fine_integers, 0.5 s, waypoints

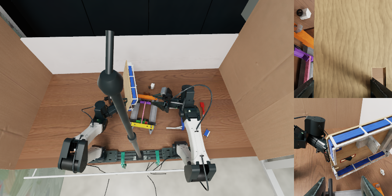R 227 -95 364, 32 93 -18, 95 -32 6, 40. L 310 78 212, 60 -79 -14, -12 -26 96, 58. Camera -149 -35 1010, 51 -3 -86, -5 -100 0
22685,-9473,36402,-15826,-11949,-13767,4029,31000,7765,21229,17279,3406,6663,5801

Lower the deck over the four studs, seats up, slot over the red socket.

21872,-7944,35988,-14745,-12053,-13169,4044,24452,3351,23941,15432,2694,4044,1674
